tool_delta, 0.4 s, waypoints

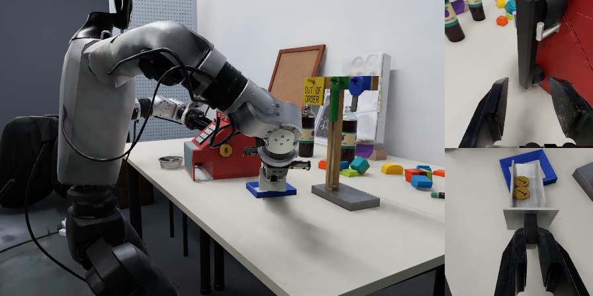R 97 183 652, 4 67 74, 100 2 -7, 12. L -26 154 1102, 82 35 -46, -48 -2 -87, 41. Camera 259, 0 19 98, 100 1 0

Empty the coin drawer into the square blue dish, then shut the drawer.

R500502498500501499488 L500500500499500500501
